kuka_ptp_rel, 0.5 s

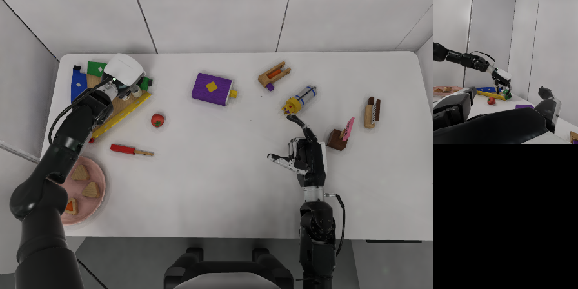R joints 11 2 -2 -15 12 3 5, 397 -149 150, 42 86 28, 88 -46 11, 96, tips -15 93 172, -13 213 166, -14 119 104, -35 126 109, -55 129 106. L joints -48 38 -49 34 51 -9 -16, 607 266 42, 14 21 -97, 83 -56 0, 41, tips 3 118 176, 1 182 172, 10 120 106, 31 124 110, 49 127 105. Camera 150 -7 849, 32 2 -95, -2 -100 -3

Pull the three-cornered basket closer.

L: PTP_REL {A1 -0.67, A2 -0.39, A3 -4.04, A4 2.35, A5 -1.89, A6 1.06, A7 3.00}
L: GRIP(35.6)
